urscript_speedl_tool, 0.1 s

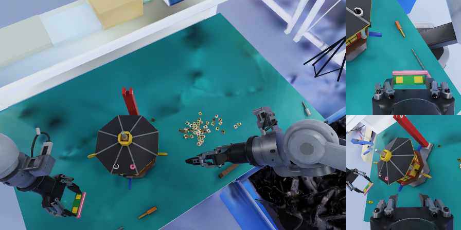R 58 647 191, -70 71 11, 67 60 44, 47. L -285 769 87, 35 90 -25, -2 -26 -97, 64. Camera 906, 0 89 45, 100 0 0

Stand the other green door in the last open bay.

speedl(in_tool([-0.061, -0.092, 0.091, 0.44, 0.25, -0.35]), a=5) # right
rq_move(180) # right
speedl(in_tool([0.156, 0.026, -0.023, -0.24, 0.61, -0.19]), a=5) # left
rq_move(190) # left
